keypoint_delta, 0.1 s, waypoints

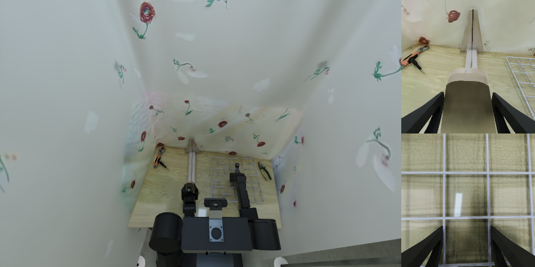R 288 1202 565, 0 89 46, 100 1 -2, 56. L -57 1055 437, -4 26 96, 100 0 4, 59. Camera 1217, 1 76 65, 100 -1 0

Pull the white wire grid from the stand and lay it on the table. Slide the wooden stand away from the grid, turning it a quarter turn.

R499500500483501501520499499 L499500500543500501460502498
